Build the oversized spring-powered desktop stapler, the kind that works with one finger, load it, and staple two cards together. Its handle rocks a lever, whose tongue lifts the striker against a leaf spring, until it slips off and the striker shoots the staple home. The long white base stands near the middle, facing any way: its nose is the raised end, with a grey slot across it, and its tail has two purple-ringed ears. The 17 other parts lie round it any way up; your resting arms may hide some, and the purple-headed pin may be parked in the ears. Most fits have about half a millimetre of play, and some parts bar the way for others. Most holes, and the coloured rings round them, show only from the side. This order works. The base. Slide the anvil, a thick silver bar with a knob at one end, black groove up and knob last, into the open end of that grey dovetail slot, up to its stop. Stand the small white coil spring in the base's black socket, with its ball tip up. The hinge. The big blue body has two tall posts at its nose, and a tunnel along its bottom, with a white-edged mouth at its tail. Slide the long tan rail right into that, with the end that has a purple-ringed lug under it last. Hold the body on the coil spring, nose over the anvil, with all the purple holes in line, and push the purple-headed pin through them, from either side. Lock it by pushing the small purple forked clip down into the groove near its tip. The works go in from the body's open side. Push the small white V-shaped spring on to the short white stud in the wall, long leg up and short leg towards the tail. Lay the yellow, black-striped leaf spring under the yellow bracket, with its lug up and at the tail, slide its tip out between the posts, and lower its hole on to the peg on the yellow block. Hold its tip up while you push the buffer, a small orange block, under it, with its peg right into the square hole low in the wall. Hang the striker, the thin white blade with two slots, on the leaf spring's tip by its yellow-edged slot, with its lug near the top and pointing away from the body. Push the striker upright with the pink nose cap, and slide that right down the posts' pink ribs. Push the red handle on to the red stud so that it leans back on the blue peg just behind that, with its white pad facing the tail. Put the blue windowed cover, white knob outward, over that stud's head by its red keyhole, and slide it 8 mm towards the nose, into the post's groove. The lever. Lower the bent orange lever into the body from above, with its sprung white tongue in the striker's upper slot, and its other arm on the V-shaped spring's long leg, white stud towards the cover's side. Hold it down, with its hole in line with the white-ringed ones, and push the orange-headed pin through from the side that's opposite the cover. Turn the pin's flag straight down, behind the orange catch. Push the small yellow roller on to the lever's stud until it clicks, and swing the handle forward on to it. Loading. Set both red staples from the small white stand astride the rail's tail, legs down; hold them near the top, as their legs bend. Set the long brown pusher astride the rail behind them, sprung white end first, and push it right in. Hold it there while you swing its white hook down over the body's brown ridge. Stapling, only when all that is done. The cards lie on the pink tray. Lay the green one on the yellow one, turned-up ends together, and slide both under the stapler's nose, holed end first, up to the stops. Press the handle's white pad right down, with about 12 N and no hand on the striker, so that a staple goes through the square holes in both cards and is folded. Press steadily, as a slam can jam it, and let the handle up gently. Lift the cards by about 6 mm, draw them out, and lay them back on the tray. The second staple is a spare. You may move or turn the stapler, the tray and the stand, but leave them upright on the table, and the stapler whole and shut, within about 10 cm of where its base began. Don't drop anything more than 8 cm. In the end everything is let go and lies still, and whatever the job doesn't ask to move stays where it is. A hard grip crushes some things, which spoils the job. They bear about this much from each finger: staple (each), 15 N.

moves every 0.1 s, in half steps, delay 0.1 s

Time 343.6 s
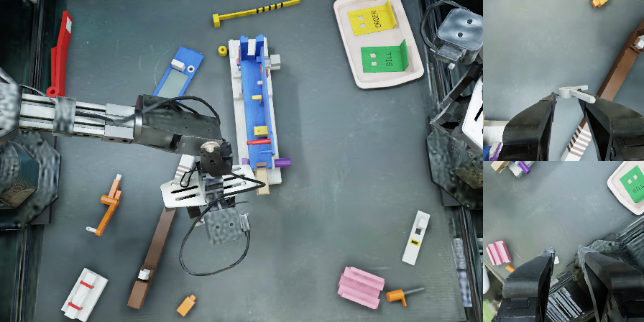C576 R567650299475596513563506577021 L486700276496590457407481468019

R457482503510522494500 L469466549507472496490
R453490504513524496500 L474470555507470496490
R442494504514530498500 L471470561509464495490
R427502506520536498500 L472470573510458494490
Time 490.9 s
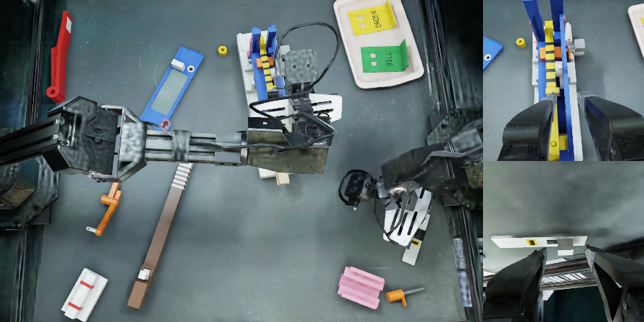C576 R591716269550584479542498591039 L513690330487564576599501516019

R503500495 L497488505
R504500496 L499490501
R504500496 L500496500
R503500497
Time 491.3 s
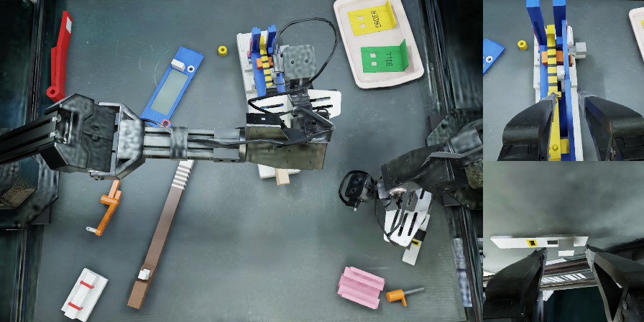C576 R591716268550584479541498591039 L513689331487564576599500516019

hold
hold
hold
hold
R500500500500502500462 L500500497500500500481
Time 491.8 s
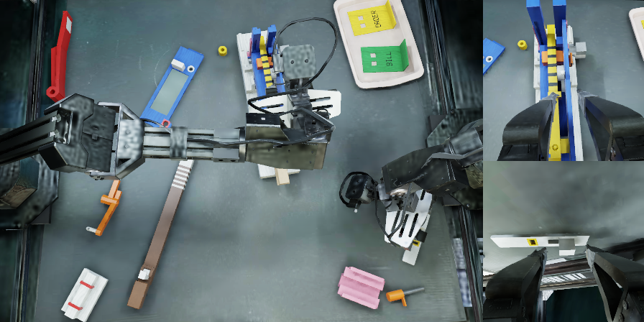C576 R591716268550584479541498591039 L513689331487564576599500516019

R500500500500502500462 L501500499500500500481
R500500500500500500475 L501498499500500500493
R499500499500500500484
R500500500500500500484
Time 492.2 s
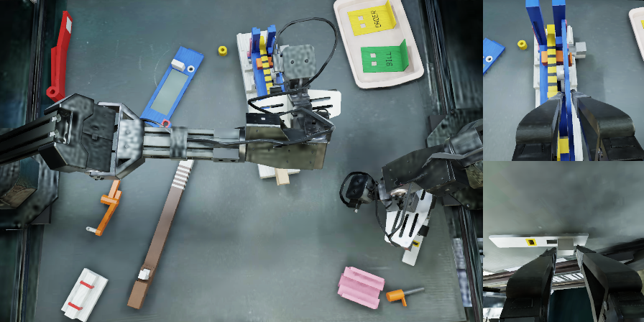C576 R592716268550584479541498591017 L513689331487564576599500517004

R500500500500500500484
hold
hold
hold
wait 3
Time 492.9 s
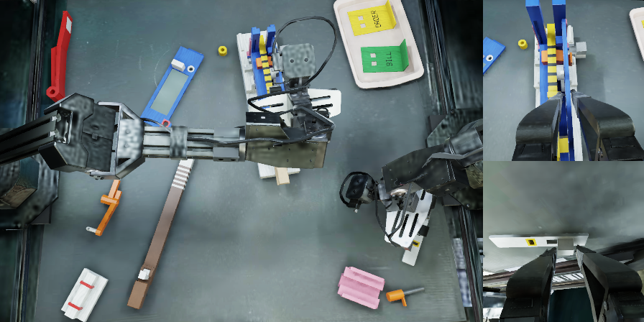C576 R592716268550584479541498591017 L513688330487565575599500517004

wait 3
R500480500 L501502486
R500460500 L501504475500504500496
R497446500 L500502467
R493444498 L501504462499506501496
R493450498 L500504457499506501496
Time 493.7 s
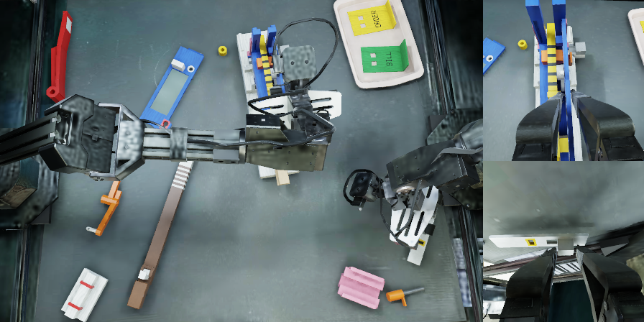C576 R592709268551584479541498591017 L513688330487563576599500517004

R490466498 L500504457499508501496
R492482500 L497506449497508503496
R490490498 L499506442496508501496
R490494498 L499508436494510502496
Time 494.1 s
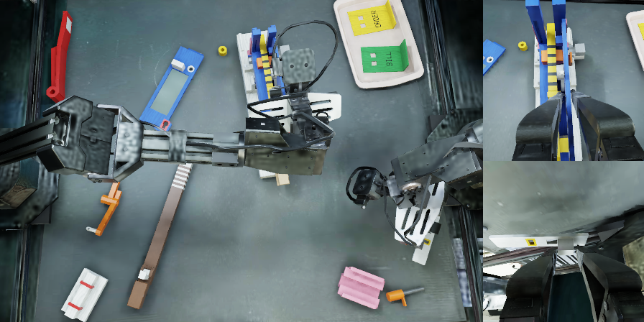C576 R592706268551583479541498591017 L513688329488562578599499516004

R490494498 L499510439494510502496
R492496500 L501510435493510504496
R490496498 L501510432491512502496
R493496498 L500510425491512502496
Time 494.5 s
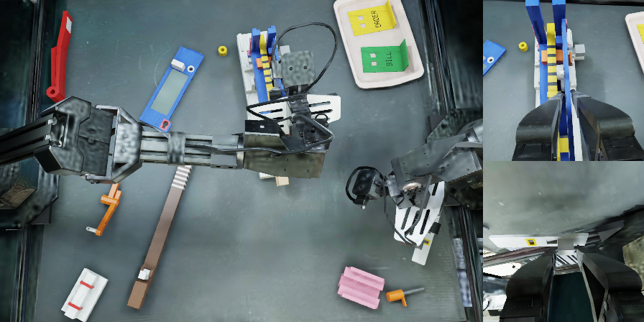C576 R592705268550584479541498591017 L512687329488561578599498516004

R497498500 L500510422491512502496
L500510425493512504496
L501510429494510502496
L501510435493510504496
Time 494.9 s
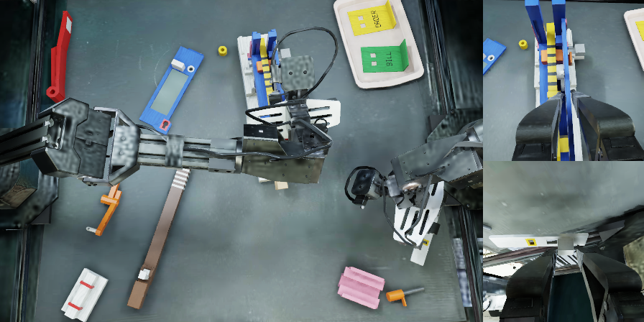C576 R591705268550584479541498591017 L512687327489561578599499515004

L501514438493510504496
L501512441491510502496
L502510442491510502496
L502510448494508502496
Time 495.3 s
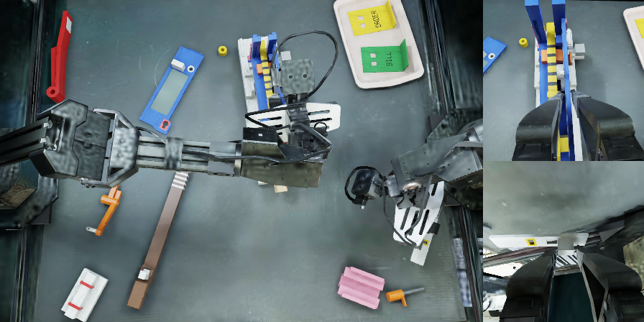C576 R591705268550584479541498591017 L512687324490562578599499513004

L502510458496506501496
L500506473
L499508484
L499506490
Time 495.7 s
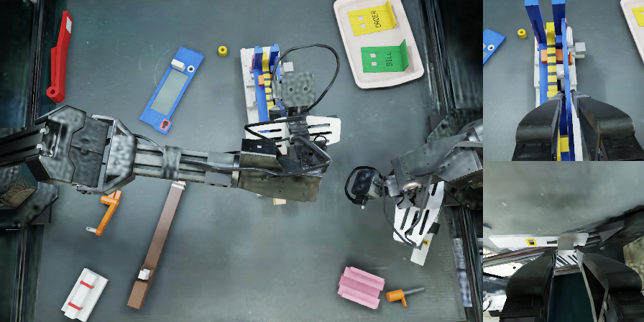C576 R591705268550584479541498591017 L513688320492563577599499511004

L499506493
L499504496
L499506496
L499506496
L499504496
L499504496
L499506499
L500504497
L499504496
L499506499
L500506497
L500504500
L500504500
L500504500
hold
R504494513500510497490
R510488526502522493490 L500504500
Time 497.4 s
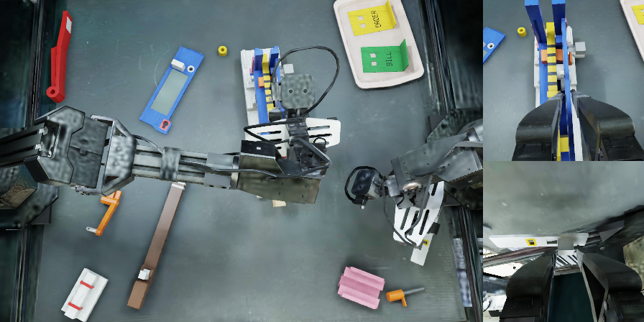C576 R591705268550584479542498591017 L513688319492563577599499511004

R511480539503534489490
R512478543502540485490 L500504497
R506478546502542485490
R503480546501542483490 L500504497
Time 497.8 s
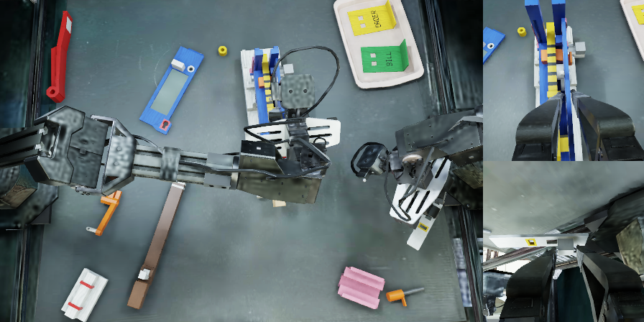C576 R591701275549581469561494579017 L513688319492564577599499511004

R497480545502542482490
R495480545501542480490
R488480543501542480490
R480480544500542482490 L500504500
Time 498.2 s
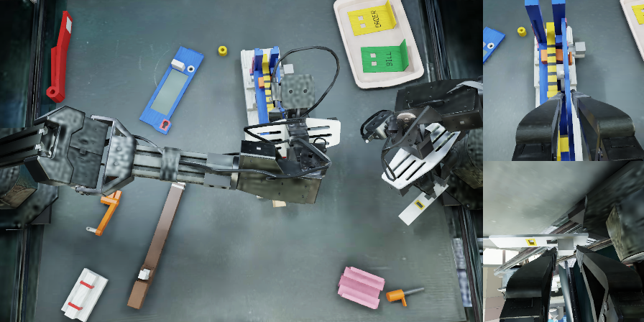C576 R589697282548577457578486561017 L513688319492564577599499511004

R476480545500540482490 L500504500
R473480548498540480490 L500504500
R470482548498540480490
R467482548497540479490
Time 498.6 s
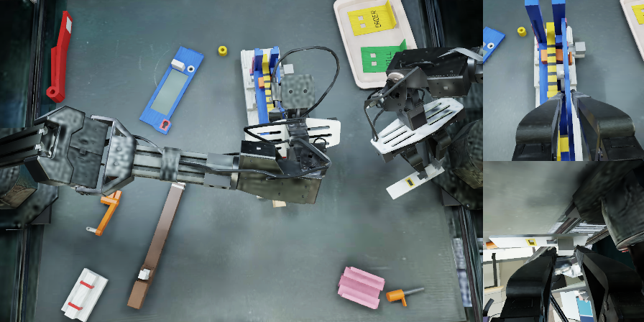C576 R584694289543572445589476540017 L513688319492564577599499511004

R466482549497540479490 L500504500
R463482549497538479490 L500504500
R460484549494540478490 L500504500
R459482550494540478490 L500504500
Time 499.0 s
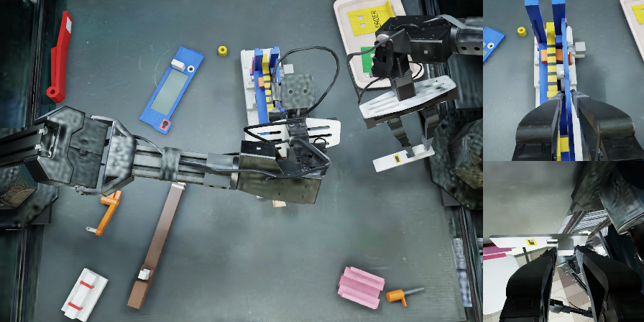C576 R577691298538566435592465518017 L513688319492564577599499511004

R457484551494538478490
R455484551494538478490
R452484551491538478490 L500504500
R450484552491538478490 L500504500
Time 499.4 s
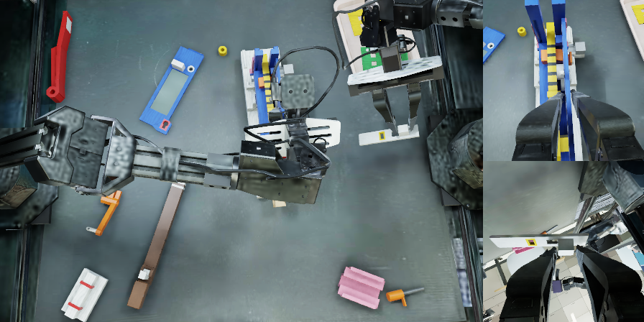C576 R568688307529559425588453497017 L513688319492564577599499511004

R449486554490538477490
R447486555489538478490 L500504500
R446486556489536478490
R443486556489536478490
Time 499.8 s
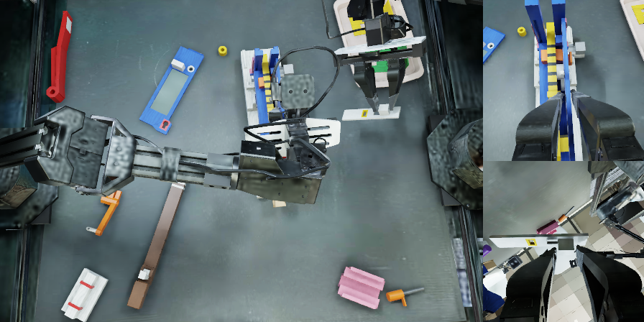C576 R558686317519552416578440481017 L513688319492564577599499511004

R441486558489536478490
R439488557486536478490
R437488559486534478490
R437488559484534479490
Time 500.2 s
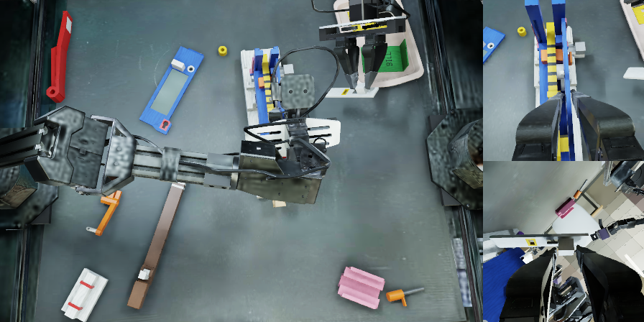C576 R547685327507544410562428470017 L513688319492564577599499511004

R457490539489522488490
R457490541488522487490
R448488547485526484490 L500504500
R458490537489520488490
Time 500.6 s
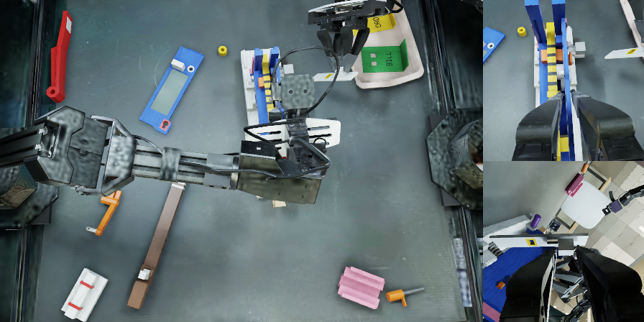C576 R537685335497537407549419467017 L513688319492564577599499511004

R457488541488522489490
R446488545485524484490
R457490536487520488490
R452490540487520488490
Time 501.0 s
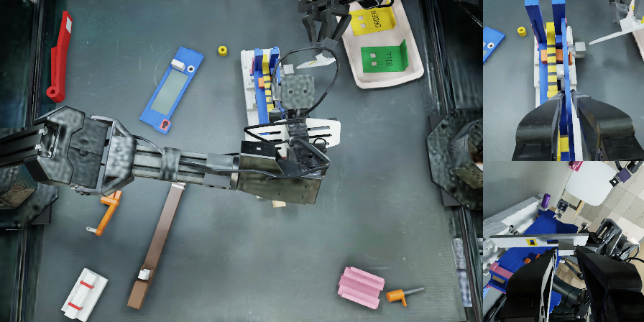C576 R529685342488531406537413467017 L513688319492564577599499511004

R445490546484524485490
R455488540487520488490
R452488540485520489490
R444488545482524486490
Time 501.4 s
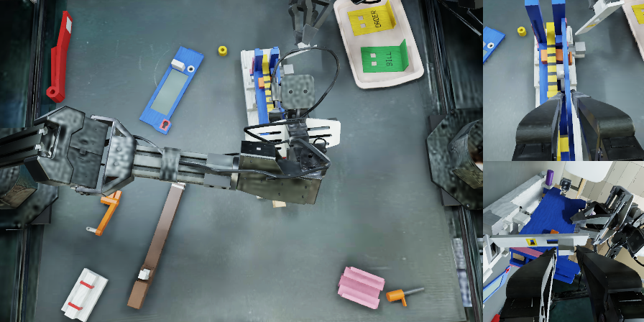C576 R521686349479524405524407471017 L513688319492564577599499511004

R454490536485518489490
R451488535484520491490 L500504503
R444488536481522488490
R456488531485518492490
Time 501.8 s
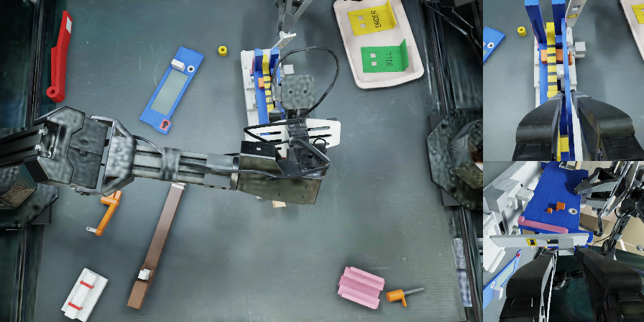C576 R511687356469517406511403479017 L513688319492564577599499511004

R456486520484518491490 L499504501
R455486516479520489490
R464488513484516491490 L499504501
R478486496488512495490
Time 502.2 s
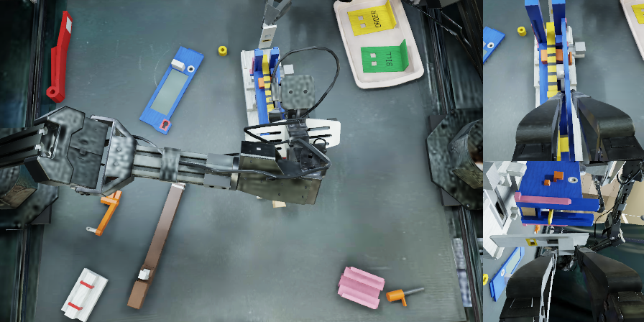C576 R504688359460509409501401489017 L513688319492564577599499511004

R488484481492510497490
R493482477493508498490
R494470476
R494466476 L499504501
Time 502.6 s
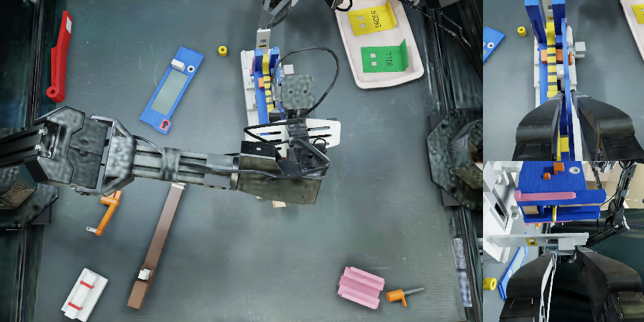C576 R503690357456506411497400495017 L513688319492564577599499511004

R497468476502500506490 L499504501
R497470476
R498470477
R500470479
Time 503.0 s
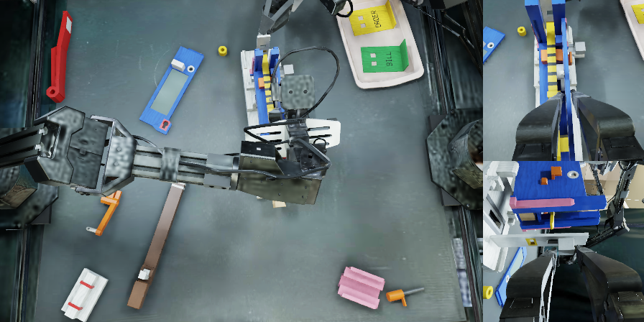C576 R503689354455506411497400495017 L513688319492564577599499511004

R498470486
R498472489
R496472493 L500504503
R496474493
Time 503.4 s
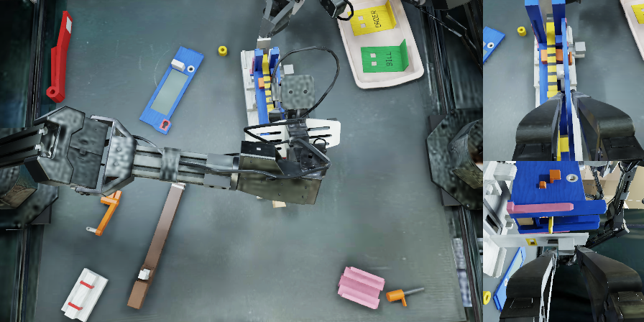C576 R503689353455506411497400495017 L513688319492564577599499511004

R498472494 L499504501
R498472491 L499504501
R498480494
R497486497
R500492500
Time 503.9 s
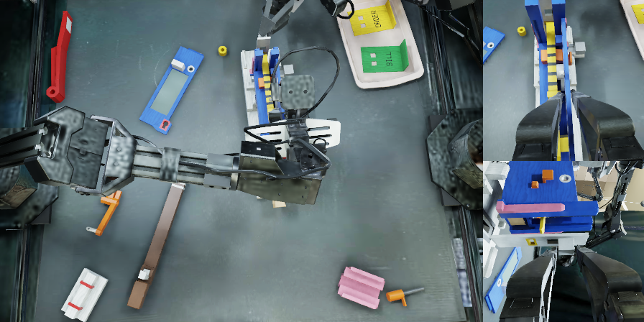C576 R503686352455506411499400494017 L513688319492564577599499511004

R501496499
L500504503
L499504501
hold
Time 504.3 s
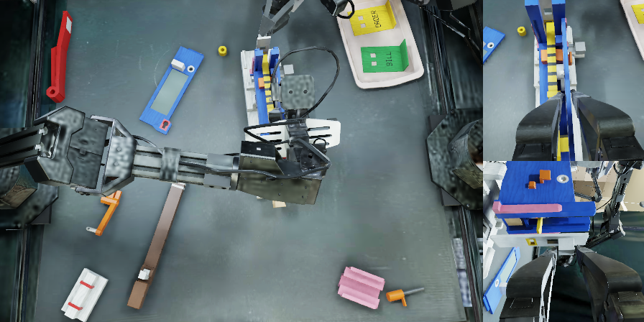C576 R503686352456506411499400494017 L513688319492564577599499511004

R500496497
R502494496501500499490
R502490493504500499490
R502490493506500498490 L500504503
R503496495
R502502496 L499504501
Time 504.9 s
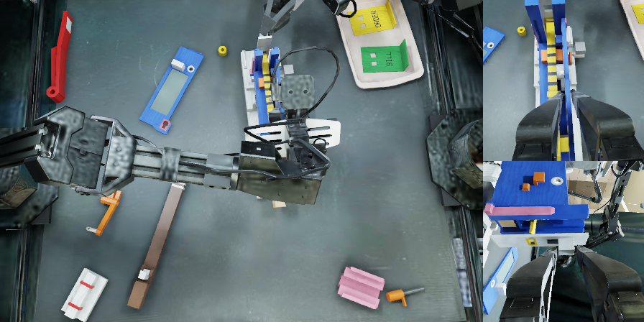C576 R504683351456508411499400492017 L513688319492564577599499511004

R501504499
R499506499 L499504501
R500504500 L499504501
hold
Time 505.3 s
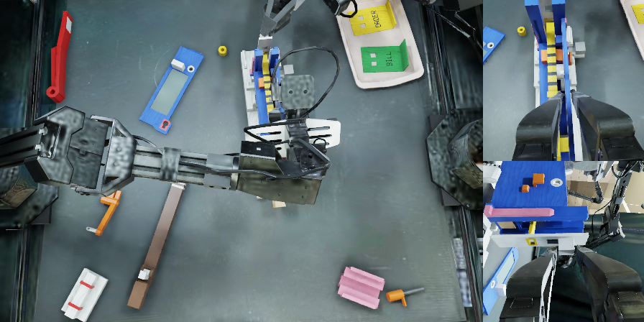C576 R504684351456508411498400491017 L513688319492564577599499511004

L500504503
hold
L499504501
L499504501
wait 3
R501500501500510500490
R505500503500520500490 L499504501
R507498505500526500490
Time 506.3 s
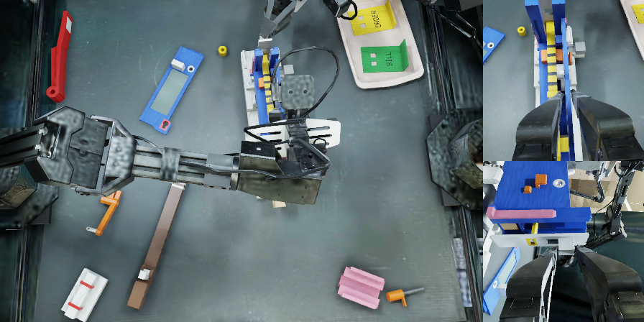C576 R504685350452509413498400491017 L513688319492564577599499511004

R507496507499528501490
R505496503499520501490
R503498500499510501490
hold
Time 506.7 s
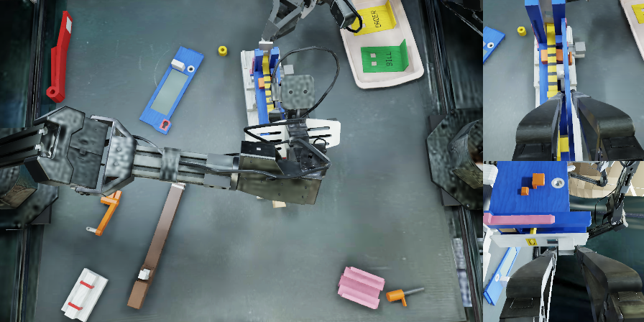C576 R504684350443509418497400491017 L513688319492564577599499511004

R499500501
R497500503
R497500503
R496500501
R494500500500498500490
R494500500499490499490
R494500500500480500490 L500504503
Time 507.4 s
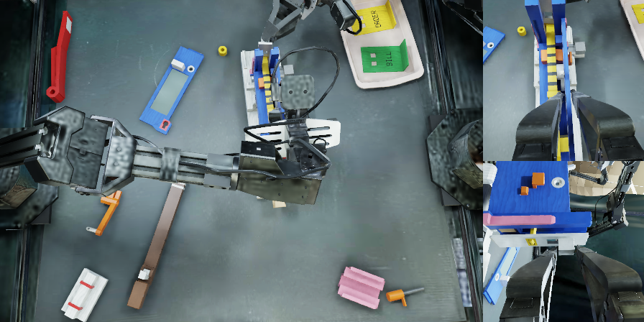C576 R504684350444509418498400490017 L513688319492564577599499511004

R496504498497472500490
R496504498497470500490 L500502503
R499506499497484497490 L499504501
R503504500497498500490
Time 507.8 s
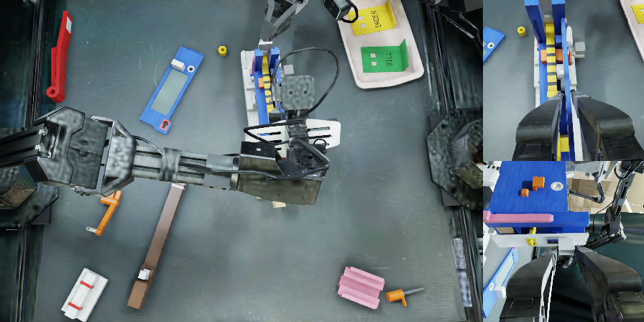C576 R504684348456509411499400490017 L513688319492563577599499511004

R501504501 L498502504
R503502503 L500504503
R501500504 L500504503
R500500506
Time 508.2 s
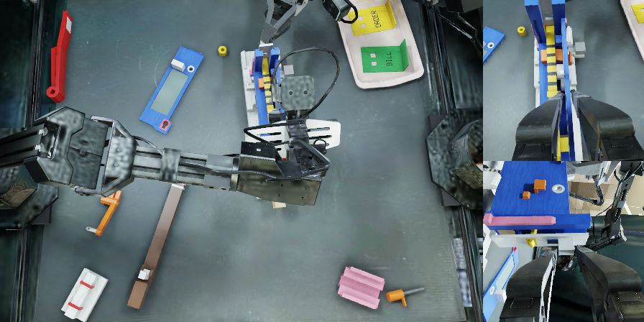C576 R504684348456509411499400491017 L513688319492563577599499511004

R500498506
R500500506 L500502503
R501500504 L500504503
hold
L500502506
L500504503
L500504503
L500504503
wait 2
R500500497506502500490 L500502503
R500500492511502501490
R501498489513500496490
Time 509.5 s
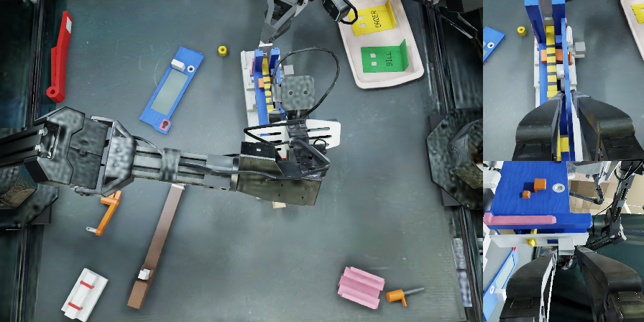C576 R504684348455510411499401489017 L513688319492563577599499511004

R499498487512500492490
R500498492507498496490
R502500493503498503490
R503498495501496507490
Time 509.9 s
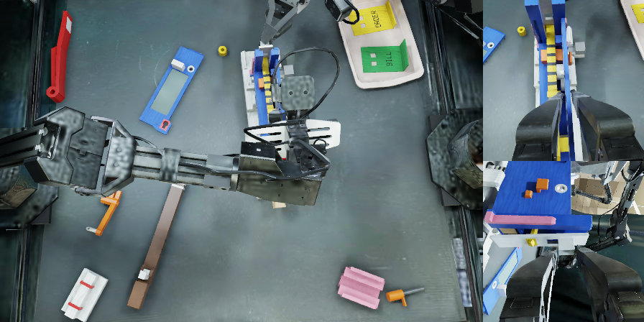C576 R504684348454515412498401485017 L513688319492564577599499511004

R503500492500496508490
R500502492500498503490 L500504503
R498502489500498494490
R500502492498498494490 L500504503
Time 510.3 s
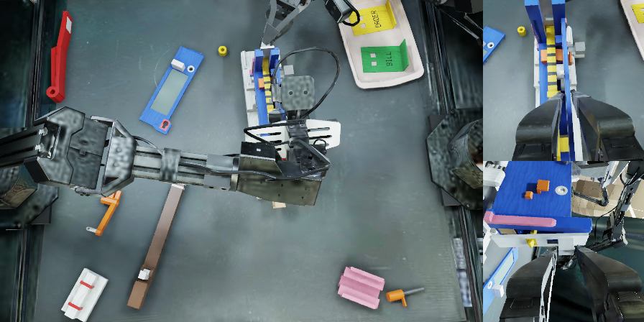C576 R504684347454513412501401484017 L513688319492564577599499511004

R500500492495498494490
R499500490492498497490
R495500488490498498490 L500504503
R498504489490498495490 L500504503
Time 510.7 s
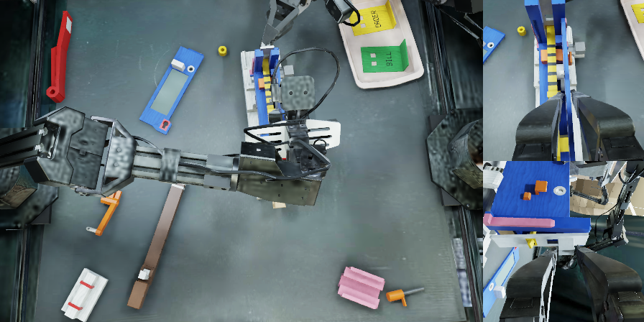C576 R504684347454512412500401487017 L513688319492564577599499511004

R499506490489498497490 L498502504
R499504490492498497490
R499504490493498498490 L500502506
R499504490495498497490 L500502506
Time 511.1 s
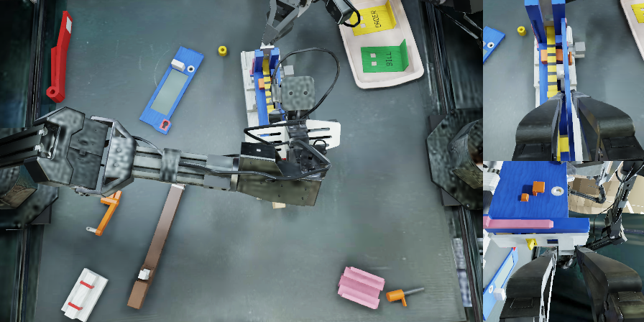C576 R504684347453510412499401489017 L513688319492564577599499511004

R499502493 L500502506
R499506493 L498502504
R499504493 L498502504
R499504493 L498504504
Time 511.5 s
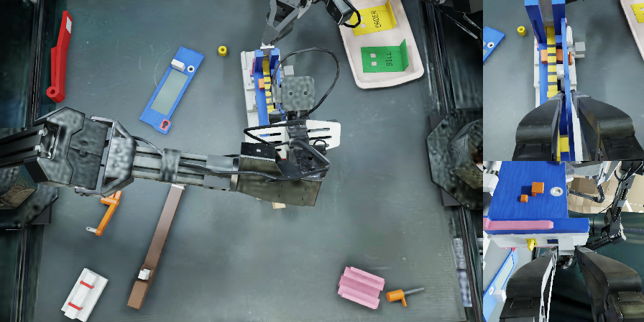C576 R504684347453509412499400491017 L513688319492564577599499511004

R499504493 L498504504
R498504494 L500502506
R498502494 L500504506
R498502494 L500504506
R499502496 L498502507
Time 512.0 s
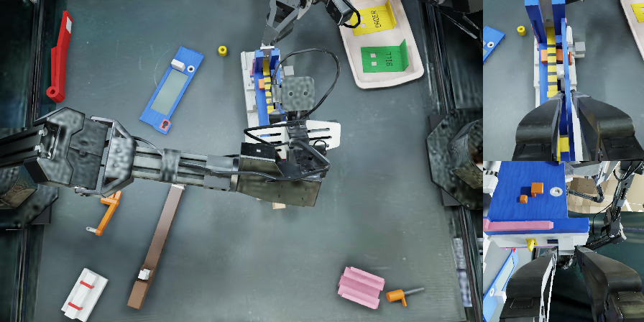C576 R504684346454509412498400491017 L513688318492564577599499510004

R499502496 L498502507
L498502507
L500500506
L498502507
L501502507
L500500508
L500502508
R501500504 L498500510
L498500510
R501498504 L500502508
L498500510
R500500506504500502490 L500502508
R500502508510502502490 L500502508
R501500507511500506490 L500502508
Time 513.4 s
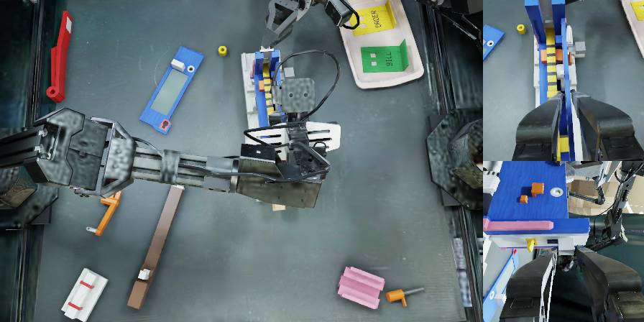C576 R504685346455510411498401490017 L513688318493564577599499510004

R503498503511500512490 L500502508
R501496501508502506490 L500500506
R500496500507502496490 L500500506
R497494500508502491490 L500502506
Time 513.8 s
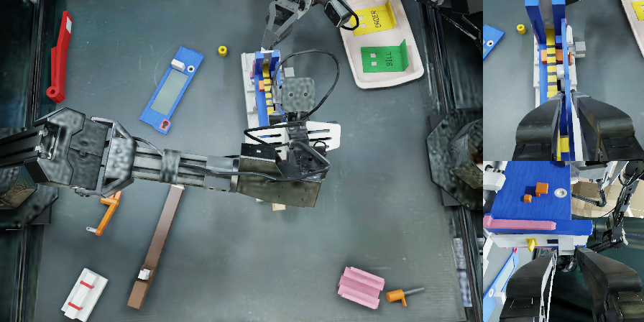C576 R504685346455511411500401487017 L513688318492564576599499510004

R496494498505504488490
R499494499503502495490 L500498503
R501492499501500504490 L500498503
R500492494498500504490 L500498503
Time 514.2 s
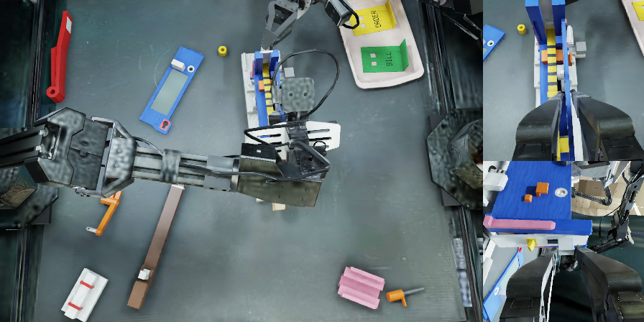C576 R504686346455514412497401486017 L513688318492564576599500511004

R499494493496500504490 L501498504
R502494493493500501490 L501498504
R504494496491500502490 L500498503
R502496493490500501490
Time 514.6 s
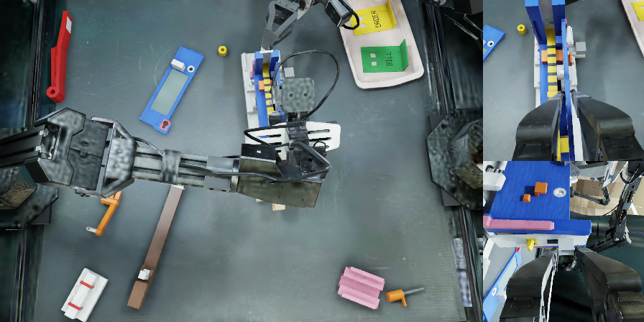C576 R504685346454512412498401488017 L513688318492564577599500510004

R500498494492500500490
R499498493494500500490 L498500504
R499498493
R500500494
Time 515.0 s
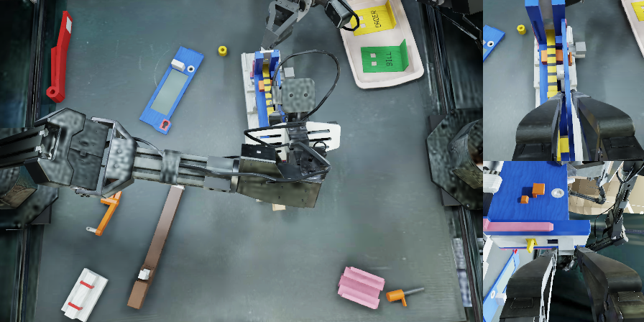C576 R504685345454509412498400490017 L513688318492564577599500510004

R500498494
R500500494
R500500494
R500500494
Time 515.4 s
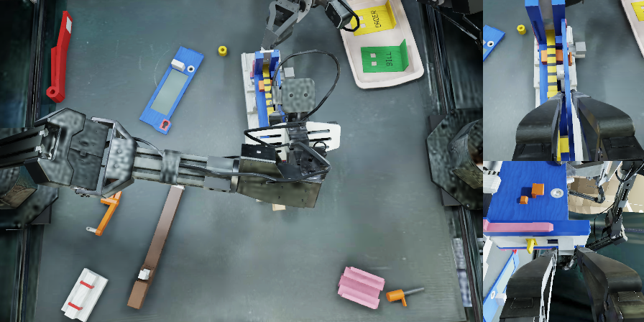C576 R504685345454508412498400492017 L513688318492564577599500510004

R500500494
R500500494
R499500496
R500500494
R499500496
R499500496
R500498494500498500514 L501500501500500500525
R499500496500498500508 L501498501500500500525
R500500497500498500506 L501498501500500500518
